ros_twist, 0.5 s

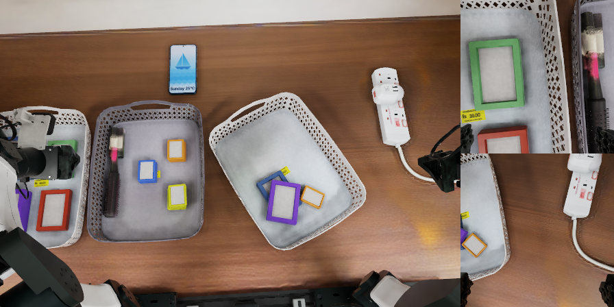R 241 -373 261, 53 23 -82, 24 -96 -11, 88. L 319 398 130, 41 -9 -91, -12 -99 4, 83. Camera 16 28 905, 36 -1 -93, -4 -100 -1

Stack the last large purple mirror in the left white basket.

right_twist: {linear: {x: 0.000, y: 0.000, z: 0.000}, angular: {x: 0.00, y: 0.00, z: 0.00}}
right_gripper: {position: 0.088}
left_twist: {linear: {x: -0.051, y: -0.291, z: 0.009}, angular: {x: 0.01, y: 0.20, z: -0.11}}
left_gripper: {position: 0.083}
